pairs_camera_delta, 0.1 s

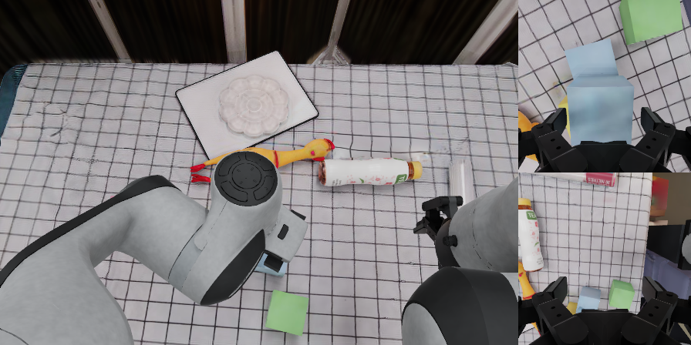R 229 125 524, -1 36 93, 1 93 -36, 85. L -22 128 719, -3 37 93, -47 82 -34, 85. Camera 857, 1 -36 -93

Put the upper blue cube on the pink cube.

L: position x=+2 y=+6 z=+21 rotation rx=+0.4 ry=+0.7 rz=-0.4
